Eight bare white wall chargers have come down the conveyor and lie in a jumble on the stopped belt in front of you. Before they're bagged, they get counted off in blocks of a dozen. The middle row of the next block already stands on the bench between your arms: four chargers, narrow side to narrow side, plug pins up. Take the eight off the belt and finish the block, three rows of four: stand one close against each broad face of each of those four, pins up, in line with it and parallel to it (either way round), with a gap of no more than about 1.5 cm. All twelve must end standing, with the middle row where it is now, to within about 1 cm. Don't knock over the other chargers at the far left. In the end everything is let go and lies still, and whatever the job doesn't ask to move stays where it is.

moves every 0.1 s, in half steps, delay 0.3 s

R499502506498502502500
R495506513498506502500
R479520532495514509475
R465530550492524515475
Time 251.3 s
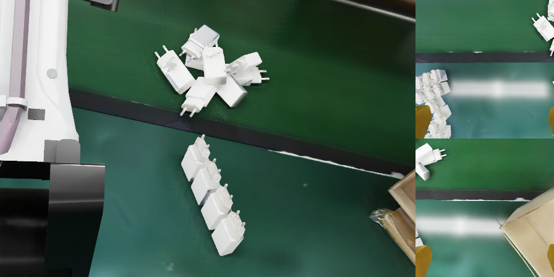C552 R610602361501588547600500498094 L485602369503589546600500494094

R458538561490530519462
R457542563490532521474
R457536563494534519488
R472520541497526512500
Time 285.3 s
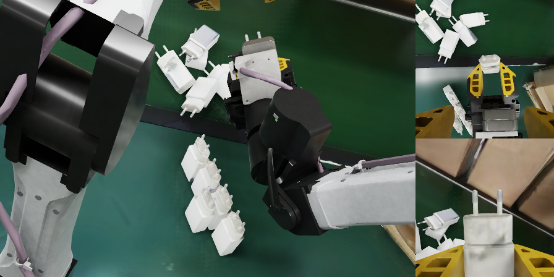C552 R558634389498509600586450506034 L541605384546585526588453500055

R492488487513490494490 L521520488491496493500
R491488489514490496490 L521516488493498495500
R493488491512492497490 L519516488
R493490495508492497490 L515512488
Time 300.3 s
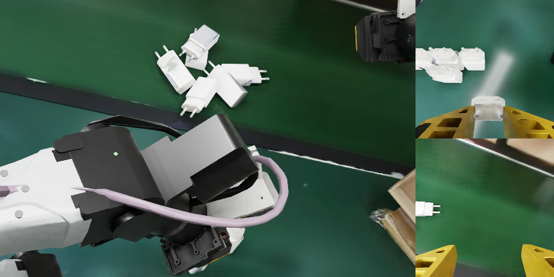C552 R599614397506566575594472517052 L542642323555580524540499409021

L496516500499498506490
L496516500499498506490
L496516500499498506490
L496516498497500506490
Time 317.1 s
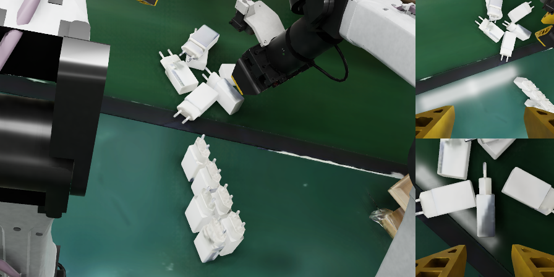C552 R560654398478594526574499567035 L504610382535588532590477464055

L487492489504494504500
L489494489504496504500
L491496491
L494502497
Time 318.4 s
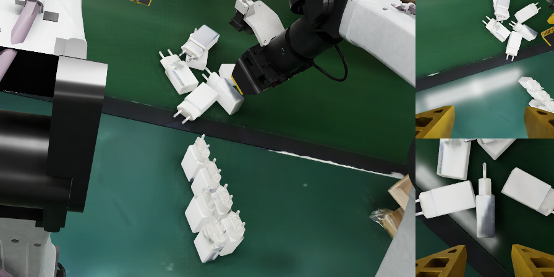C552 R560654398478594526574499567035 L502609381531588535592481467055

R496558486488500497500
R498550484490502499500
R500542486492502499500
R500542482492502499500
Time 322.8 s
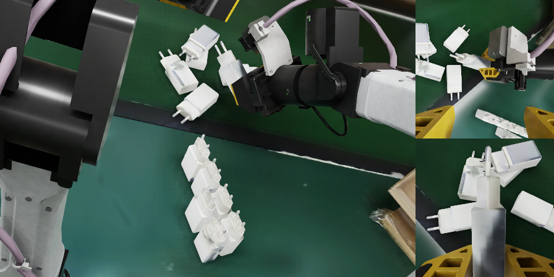C552 R557652393457572554574494567020 L534617390569570517563454438055

R509476473516502516490 L530528483493514491500
R510472479520504516490 L521526486493510495500
R512470479522504518490 L517528486494506497500
R510474483516504514490 L515528488492506497500
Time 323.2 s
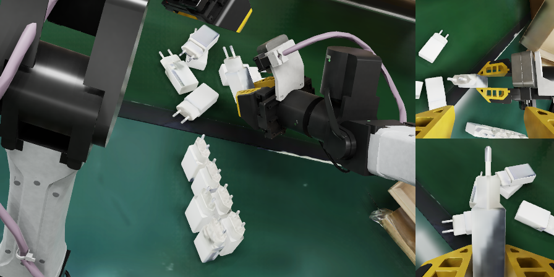C552 R557649387448555565575492566020 L541620390577563508551447432055

R510478485516504514490 L515528486492506499500
R511478487518504514490 L513524487492506499500
R512478485520504516490 L513526487492504499500
R513482489515504512490 L511526487492504499500
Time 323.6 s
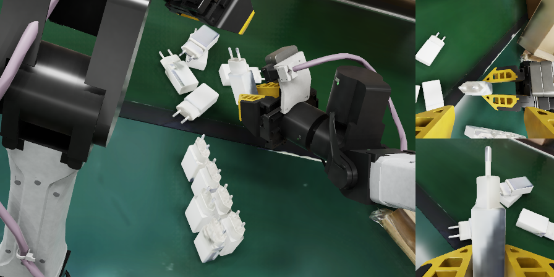C552 R557647384444544571576491565020 L542620390578562508549447431055

R513486491509504509490 L511526487490504499500
R511486495509504509490 L509518489492504499500
R512486499509504507490 L505514493494502499500
R512490501504504504490 L501508494
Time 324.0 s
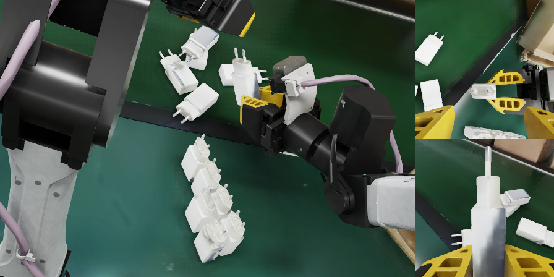C552 R557645381442533575576490564020 L543622390578562507549446431055

R512496501 L502504496
R512496503
R512496503
R508496501
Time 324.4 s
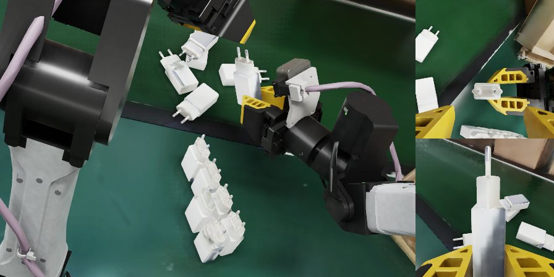C552 R557643381441528576576490564020 L544624389579562504548444432055

R504494502
R504494502
R504494502
R502496500
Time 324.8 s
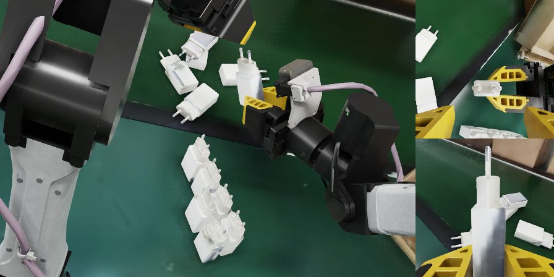C552 R558644381442528576577490563020 L544624388579562504547444432055

hold
hold
hold
hold
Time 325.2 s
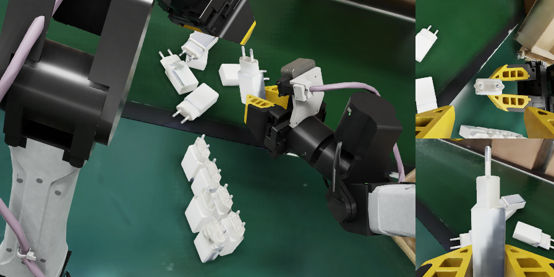C552 R558643381442527577578490562020 L544624388579562504547444432055

L510508501
L520516502
L520514500
L518514498
L514512502498498504500
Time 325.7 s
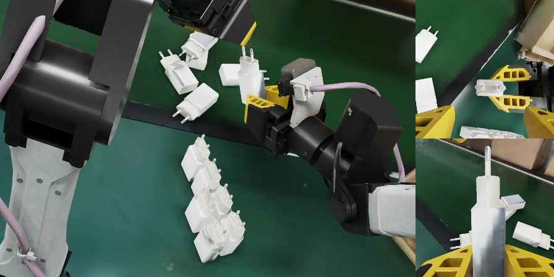C552 R558643381442527577578490562020 L545625388579561504547444431055

L514514502
L515514504
L511518507498496504500
L511520505496496504500
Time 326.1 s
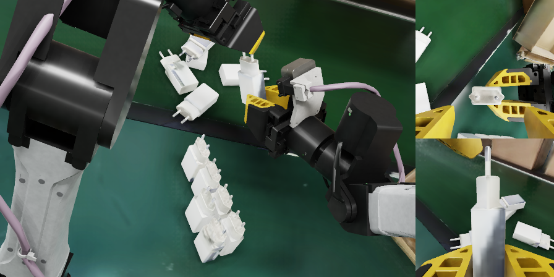C552 R558643381442527577578490562020 L548626388579561503546444431055

L509520505496496504500
L505516506496496504500
L503514506498496504500
L501512506498496504500
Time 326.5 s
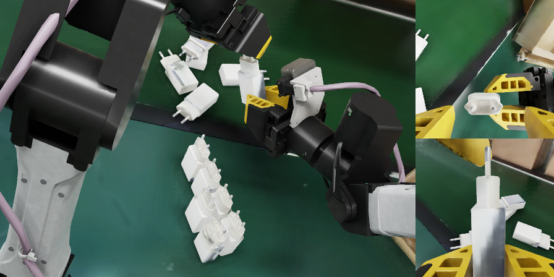C552 R558643381442527577578490562020 L551628388579561503545444430055

L499510506
L499508506
L497508506
L497508506
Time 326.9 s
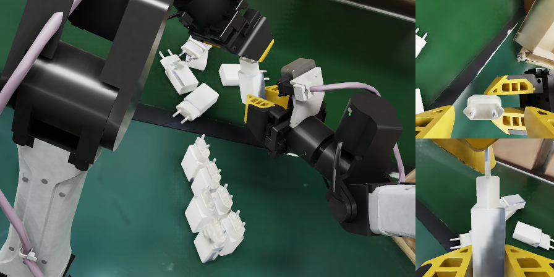C552 R558643381442527577578490562020 L552629388579561503546444431055

L497506506
L499506506
L498502504
hold
hold
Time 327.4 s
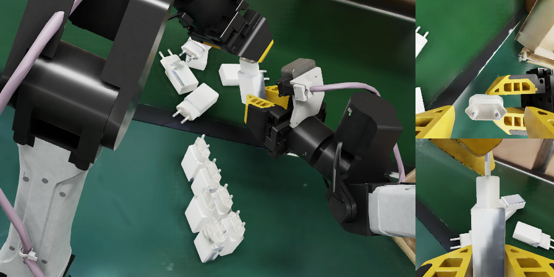C552 R558643381442527577578490562020 L552630388578562503547444432055

hold
hold
hold
hold
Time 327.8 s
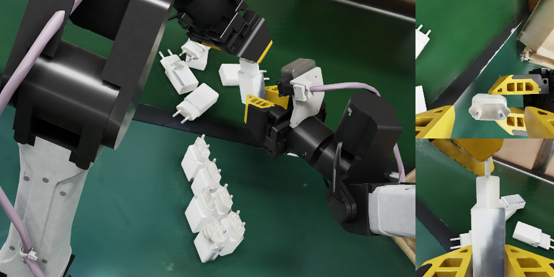C552 R558643381442527577578490562020 L552630388578563503548444432055

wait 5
L500496502502500498460
L502496502502500498460
R500500500500500500519 L500498500500500498466
R500500500500500500519 L498498500500498500479
R500500502500500500515 L500498500500498500479
L500498500500498500480
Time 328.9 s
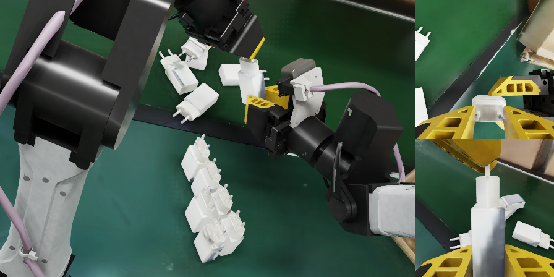C552 R558643381442527577578490562021 L552630388578563503548445432021

hold
hold
R504494496
R507490489502498498500
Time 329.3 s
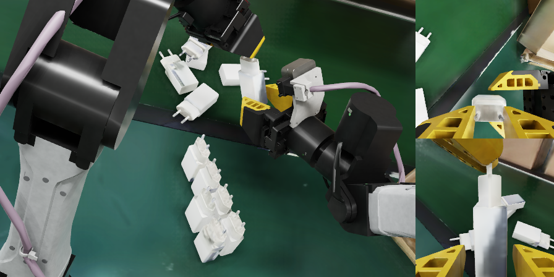C552 R558643381442527577578490562037 L552630389578562504548444432021

R519480476506496495507
R530474462505494493507
R527478473504480483506 L493486493506502501490
R517480490506468477500 L489472489512504501490
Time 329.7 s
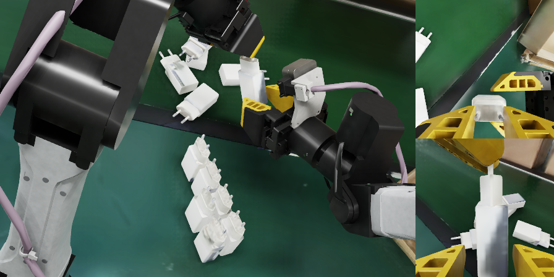C552 R559642380442528577578490562039 L552630389578563504548444432021

R503486524507460473500 L475452475519506506490
R490476553513454472500 L463436460523510511490
R486482552513460476500 L466442466523510511490
R487492550512462479500 L458448468527510511490
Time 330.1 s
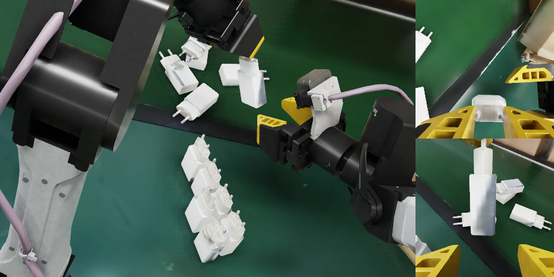C552 R565643376441538571573488567046 L551629388577563504549445432021

R490496551510464479500 L448456466528508513490
R492498557510466479500 L443458460526508513490
R495496561511464477514 L440468448526510515490
R495496565511462477514 L437482445524512517490
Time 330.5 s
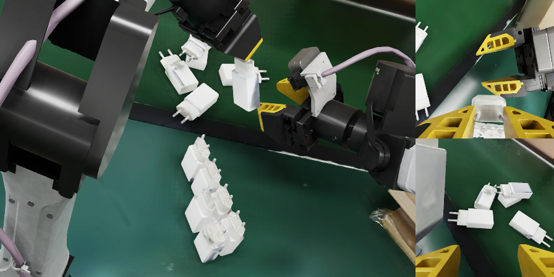C552 R564644383434546559559482579046 L547621380574567505548453426021

R495494563512464481506 L442492450522510518490
R495498563512464479500 L442504452524510517490
R495504563510464479500 L442516446524512517490
R495504561512466481500 L446522450520510518490
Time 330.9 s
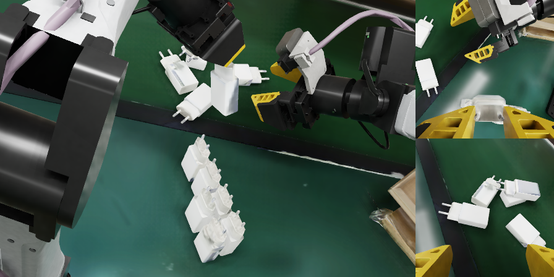C552 R563646391432557547543479588059 L538616370569572510548465420021

R497508561510466481500 L449534455520512518490
R497512561508466479500 L451548457520512518490
R497512561508468481500 L456552465518510516490
R496516559508468481500 L475560477520510516490
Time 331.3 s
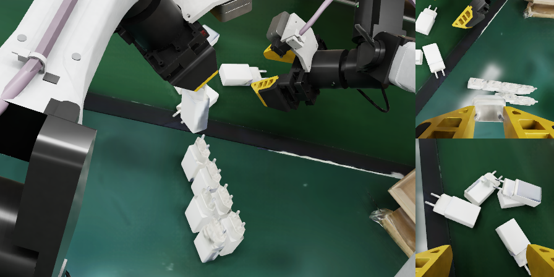C552 R563648399432565535526477594059 L530618361564575515547477415021

R496516557508468481500 L492570487518510516490
R494516557508468481500 L498580486512510517490
R491518545508468481500 L507576487508508515490
R490518535508470483500 L509564491506506513490
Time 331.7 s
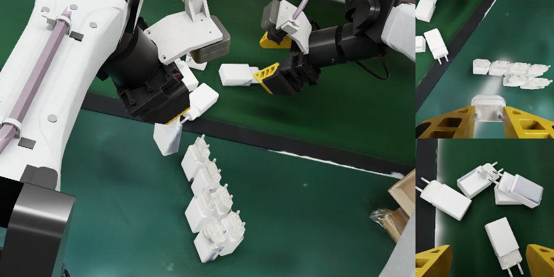C552 R564650406435573523511479597059 L525626356559578521545490411021

R491518527506474485500 L511550495503504510490
R492518521505478489500 L508542495501500508490
R492518519505482491500 L506534497
R492518515503484494500 L504528498
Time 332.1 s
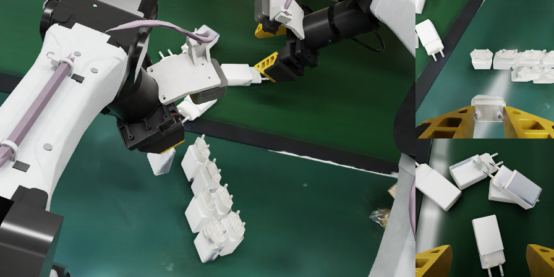C552 R564652412440579515496478598059 L527638354555580522540498408021

R487522511503484494500 L504520500
R487526509501484494500 L502516498500498502490
R485530508499484492500 L504516498
R487530508499484492500 L502514498
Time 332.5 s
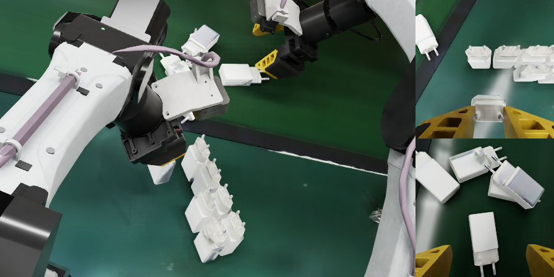C552 R564653414444582512488478597059 L528644354554581523540500408021

R487528509502488496500 L502510500
R489524509502490498500 L500506500
R491520507500494500500
R489518505500494502500
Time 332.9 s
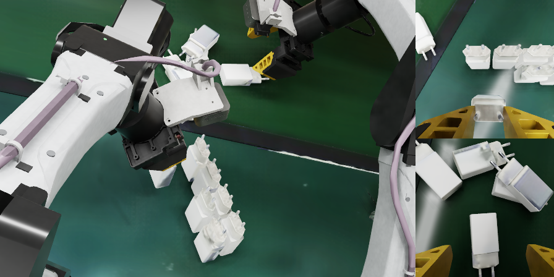C552 R563655414447584508481480596059 L529646354554581524540500408021

R489516505
R488516503
R488516503
R488516503
